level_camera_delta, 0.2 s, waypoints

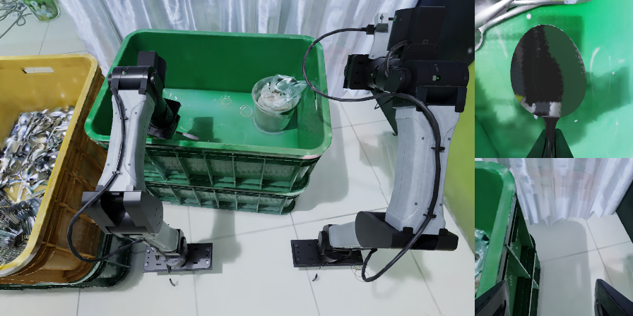R 273 419 459, 4 62 78, 100 0 -5, 59. L -197 586 416, 2 97 22, 29 -22 93, 4. Camera 941, -2 87 48, 100 2 0

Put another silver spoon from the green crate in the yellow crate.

R500500500500499501501 L504490498502499500496
